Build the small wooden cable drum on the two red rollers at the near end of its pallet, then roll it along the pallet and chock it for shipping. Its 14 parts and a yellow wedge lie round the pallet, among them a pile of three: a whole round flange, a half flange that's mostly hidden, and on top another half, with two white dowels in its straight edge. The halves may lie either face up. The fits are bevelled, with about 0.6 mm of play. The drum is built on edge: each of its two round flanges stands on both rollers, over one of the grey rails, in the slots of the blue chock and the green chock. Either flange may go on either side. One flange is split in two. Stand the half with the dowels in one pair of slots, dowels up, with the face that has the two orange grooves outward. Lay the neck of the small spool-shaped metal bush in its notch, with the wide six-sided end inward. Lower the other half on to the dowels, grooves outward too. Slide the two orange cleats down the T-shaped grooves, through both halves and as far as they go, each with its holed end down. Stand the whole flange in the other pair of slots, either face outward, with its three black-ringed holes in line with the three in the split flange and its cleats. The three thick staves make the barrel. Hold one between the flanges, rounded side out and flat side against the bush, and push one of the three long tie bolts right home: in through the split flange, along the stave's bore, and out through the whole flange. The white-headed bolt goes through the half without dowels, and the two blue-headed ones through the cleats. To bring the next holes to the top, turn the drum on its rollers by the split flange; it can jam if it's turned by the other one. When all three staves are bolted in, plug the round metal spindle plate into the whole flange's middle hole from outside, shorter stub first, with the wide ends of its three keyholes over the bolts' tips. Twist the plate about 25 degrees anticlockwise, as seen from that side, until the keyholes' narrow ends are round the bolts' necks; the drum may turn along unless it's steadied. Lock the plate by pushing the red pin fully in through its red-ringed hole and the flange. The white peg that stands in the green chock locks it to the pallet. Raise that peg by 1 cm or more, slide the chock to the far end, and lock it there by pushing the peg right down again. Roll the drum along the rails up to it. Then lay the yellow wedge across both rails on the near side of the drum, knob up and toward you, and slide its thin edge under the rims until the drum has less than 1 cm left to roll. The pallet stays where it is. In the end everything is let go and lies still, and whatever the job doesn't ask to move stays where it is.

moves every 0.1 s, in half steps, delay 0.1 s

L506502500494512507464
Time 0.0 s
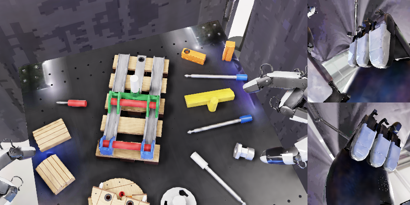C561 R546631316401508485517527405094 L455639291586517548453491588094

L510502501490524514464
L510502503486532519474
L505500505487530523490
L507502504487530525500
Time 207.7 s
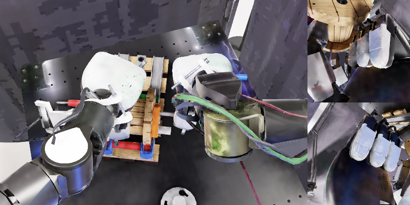C561 R514644325451587494491488401011 L487642328526596514511483598050

R491502502 L500500500498500491507
R489502501 L500502500498500483506
R485502502 L496502499498502483505
R487502501 L488504499499500489505
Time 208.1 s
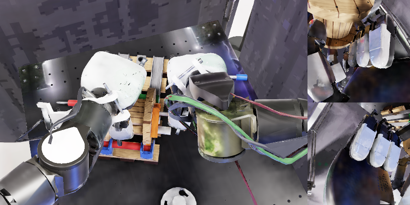C561 R512644325451587495491489401011 L488642328536593513510482598053

R491502502 L487502501499500496505
R491500502 L492502500500500500505
R493500502 L496502499
R493500502
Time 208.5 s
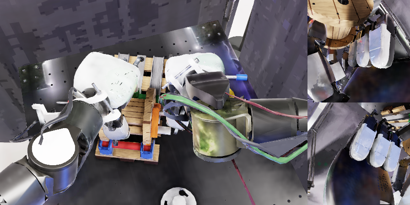C561 R512644326452587495490489401011 L487642328538592513510482598053

R493502502
R493500502
R493500502
R493500502
R493500502
R493500502
R493500502
R493500502
R493500502
R492500498510498503493
R492502492518498501493
R494502498506498502493
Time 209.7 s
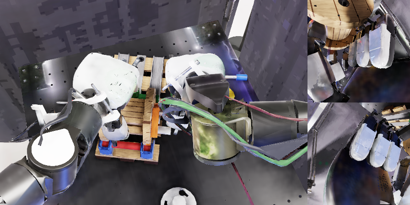C561 R512644325451587500489494401011 L487642328538592513510483598053

R495500505487496503493
R497500512478498504493
R497500512484500504493
R495502503499500504493
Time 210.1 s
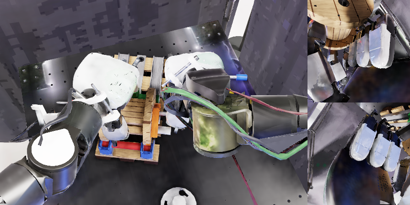C561 R512644326452587491491484402011 L487642328538592513510483598053

R494502498510500503493
R494502498508500502493
R494502498
R494502498
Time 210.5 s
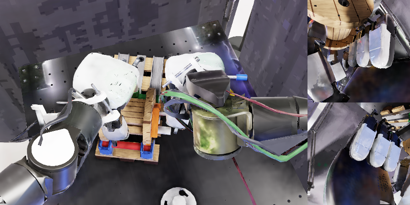C561 R512644326451587494490488401011 L487642328538592513509483598053

R494502498
R494502498
R494502498
R494502500
R496502499
R494502498
R494502498
R496502501
R494502498
R494502498
R494502500 L500500500500500500460
R496502499 L500500500500500500460
R496502499 L499500502500500500460
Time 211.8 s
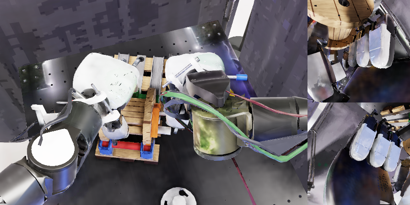C561 R512644326451587494490488401010 L487642328538592513510483598045

R494502498 L502500501500500500460
R494502498 L502500501500500500460
R496502499 L500500500500500500460
R487502501501502502493 L502500499
R481500501501504502493 L504500499
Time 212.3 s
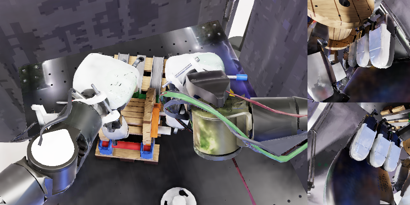C561 R512644326451587495489488401010 L487642328538592513510483598045

R481500501 L504498499
R475502499510500503493 L504498499
R471502500518498503493 L504498499
R471502498518496503493 L506500500
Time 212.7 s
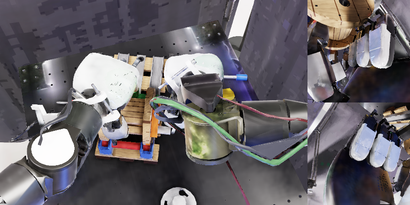C561 R511644326453588502485494401010 L486642328537592513509483598045

R469504498522494502493 L509500498
R466504497529494502493 L511498497
R468504495520494503493 L511498497
R472504494507492504493 L514500495
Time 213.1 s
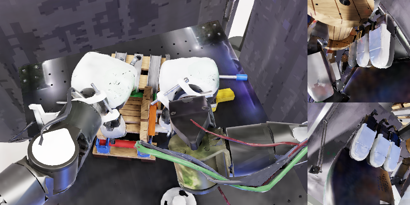C561 R510644327455588516484510402010 L485642329535593514508482598045

R475504493500492506493 L516500496
R475504493500492506493 L516498496
R475504493498492506493 L516498496
R475504493498492506493 L516500496
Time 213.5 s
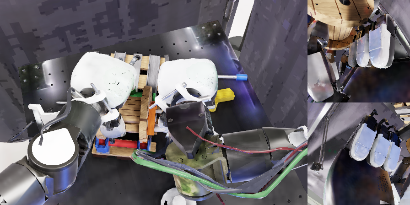C561 R510644327456588517484510402010 L485642329535593514508482598045

R475502493498492506493 L514500495
R475502493498492506493 L514500495
R475504493498492506493 L514500495
R475504493498492506493 L511500497
R475502493498492506493 L511500497
R475504493498492506493 L511500497
R475504493498492506493 L509500496
R475502493498492506493 L509500498
R475502493498492506493 L509500498
R475504493498492506493 L507500498
R475502493498492506493 L507500498
R475502493498492506493 L507500498
R475502493498492506493 L507500498
R475504493498492506493 L507500498
R475504493498492506493 L504500499
R475502493498492506493 L504498499
R475502493498492506493 L504500499
R475502493498492506493 L504500499
R475502493498492506493 L504500499
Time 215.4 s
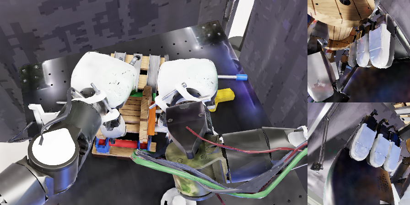C561 R510644327456588517484510402010 L485642329535593514508482598045

R475502493498492506493
R475502493498492506493
R475502493498492506493
R475502493498492506493
R475502493498492506493
R496500499499496504493 L496500501
R517500505500500500493 L487500501
R521498506 L489502501
R523498506 L487502501
R521498506501502498521 L487502501499498502520
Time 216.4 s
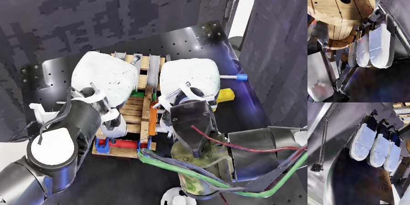C561 R510644327454587515486509401010 L486642329537592514509482598045

R519498505501502498521 L487502501501498502520
R517500505501504496514 L485502500501498502516
R517500505501504496510 L469504506503496511510
R515500506501504496508 L451506513502488509508
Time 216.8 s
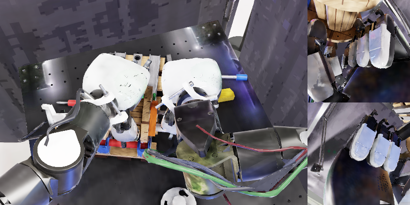C561 R510644327453587515486509401020 L492641326540591510514483598053

R515500504501504496506 L459502514502488507506
R512500503501502498505 L466500511502492507505
R508500502501502498505 L477498508503494505505
R506500502501502498505 L491498504502498501505
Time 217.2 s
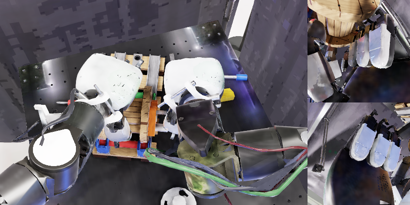C561 R512644327454587516485510402022 L487642328538592512510483598055

R516488500 L496478499500500500505
R526478497 L499460496
R534472499 L504444493500496494500
R535470499 L507444489500498494500
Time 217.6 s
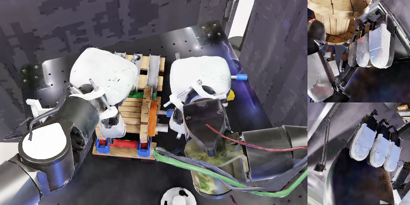C561 R516641327455588516485510402022 L486636327536592513510482598055

R523482500 L477462479499500487500
R510492501 L450478470496502478500
L422490466495502480500
L415488468498498479500
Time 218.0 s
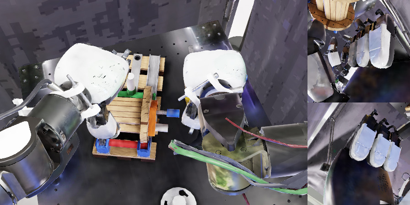C561 R519639327455588517484511402022 L481631322545589510512483598055

R497500497 L415486468501498480500
L420486467505498483500
L420486467506496485500
L424484467505494483500
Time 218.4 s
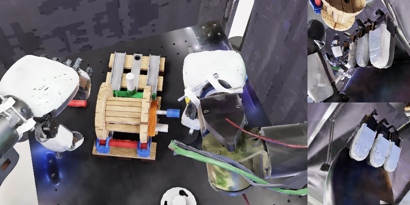C561 R519639327455588516484510402022 L466629317554583511511480597055

L432484467505494483500
L448490479504496493500
L459492482504496495500
L465492484505498497500
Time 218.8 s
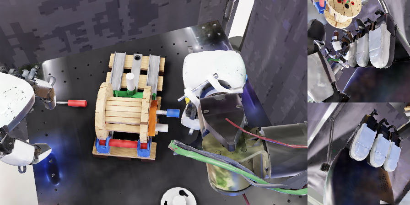C561 R519639327455588516484510402022 L456627312560579515506477597055

L469494483505498497500
L470494488
L476496489503498497500
L482496491
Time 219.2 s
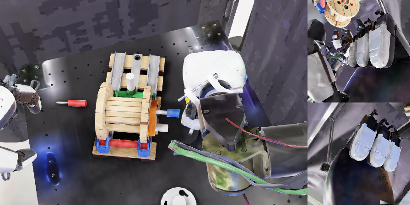C561 R519639327455588516484510402022 L451626310561577517505474596055

L486496492
L485496494
L485498494502500499500
L485498494
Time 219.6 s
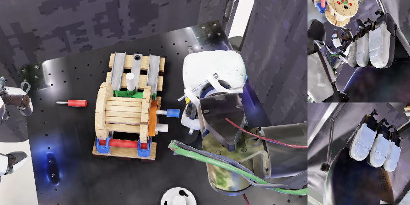C561 R519639327455588516484510402022 L449626308562577518505473596055

L491498495
L496498499
hold
hold
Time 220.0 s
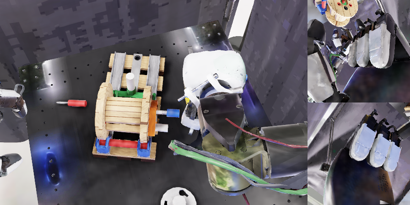C561 R519639327455588516484510402022 L447626308562576518505473596055

hold
R487508496493496502506 L507500504504514507469
R473516493486492505506 L512500508508528515469
R467520493483490508505 L519502514513534520478
R466520495483492508505 L525504515513536520492
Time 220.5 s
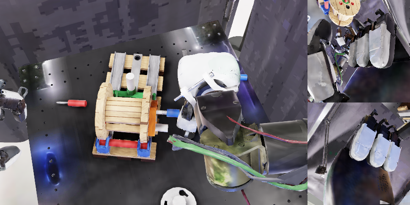C561 R515641326452587508489503401023 L448625309558580514520470593030

R480512499489496503505 L529504516511536520500
R492504500496498501505 L530504519511536520500
L533504522511536520500
L535504522511538520500
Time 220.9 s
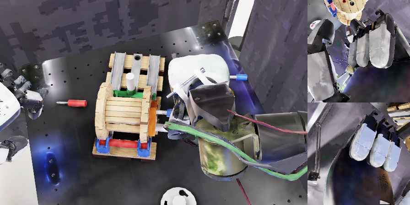C561 R512642325450587503491498400024 L453626311550586507544468584029

L539504525513538520500
L541504526513538520500
L543504526512536518500
L544504527512536518500
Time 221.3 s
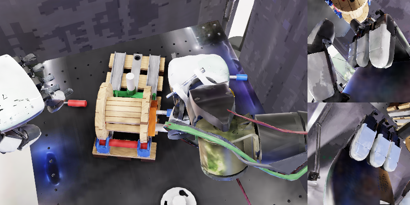C561 R512642325450587503491498400024 L459626316539592504567469568029

L544504527512536518500
L545504525511538520500
L545504525511538520500
L545506525511538520500
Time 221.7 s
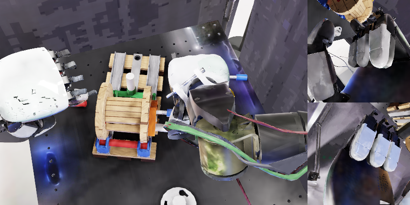C561 R512642325450587503491498400024 L465627320528596503584474548029

L543508524510536517500
L541508524509536519500
L540510521509536519500
L538510519510534517500
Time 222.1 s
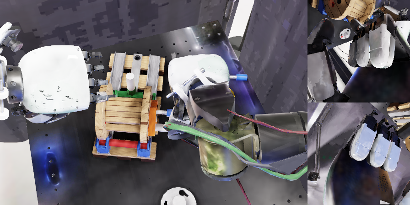C561 R512642325450587503491498400024 L471628324516599505595483525029

L528508512508524510500
L522506510506522510500
L518508509505522512500
L516508511505520512500
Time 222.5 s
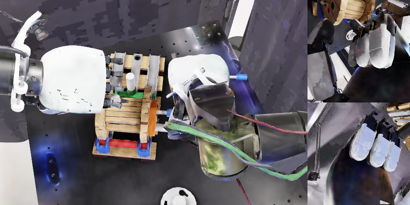C561 R512642325450587503491498400024 L474630326509599508599490509029

L517506507504514507500
L515506506504516507500
L513508506506520510500
L513512506507522512500
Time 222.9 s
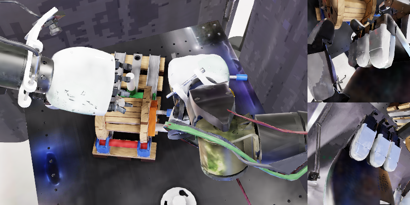C561 R512642325450587503491498400024 L476631327504599511600496498029

L513508504504516509500
L510504503501508504500
L506500502
hold
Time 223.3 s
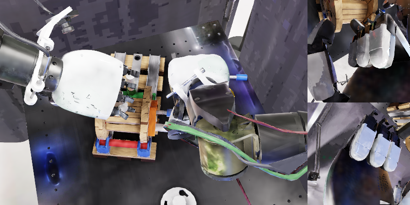C561 R512642325450587503491498400024 L478633328501599512600500491029

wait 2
R498506501 L502508501
R495510503 L501516502
R493512504 L502522501
R496508501 L500516500
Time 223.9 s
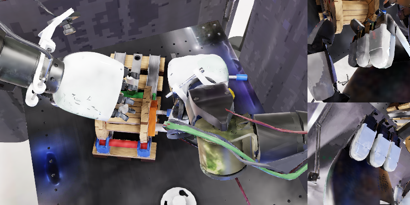C561 R512643326450587503490498400024 L478635327501599512599500490029

R496504499 L502512501
L502512501
L502516501
L502518501
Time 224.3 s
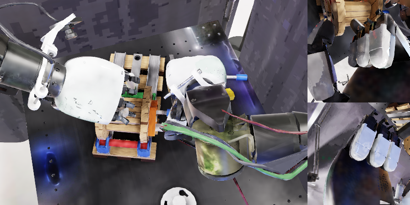C561 R512644326450587503491498400024 L478637327501599512599500490029

L502512501
R499500502500502500474 L502506501500498500473
R499500502500502500474 L502502501500498500473
R500500500500500500484 L500502500500498500484
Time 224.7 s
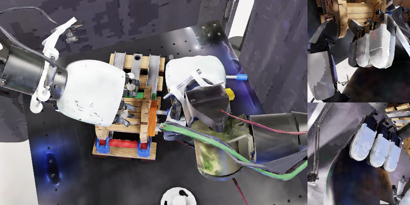C561 R511644326450587503490498400013 L478639328501599513600500491012

R500500500500500500491 L501502498501500498492
R502500501500500500491 L502500499501500498492
R502500501500500500491 L502500499498500499492
hold
